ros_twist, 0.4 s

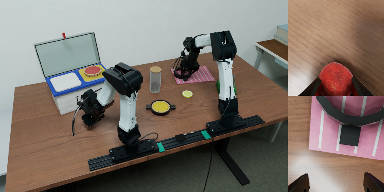R 434 -245 81, 23 6 -97, -4 -100 -7, 56. L 265 405 17, 49 29 -82, 51 -86 1, 29. Camera -728 453 922, 75 -27 -61, -33 -94 0

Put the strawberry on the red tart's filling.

right_twist: {linear: {x: -0.208, y: 0.142, z: 0.054}, angular: {x: 0.38, y: -0.53, z: 0.91}}
right_gripper: {position: 0.058}
left_twist: {linear: {x: 0.085, y: -0.030, z: 0.235}, angular: {x: 0.01, y: -0.08, z: -0.10}}
left_gripper: {position: 0.025}
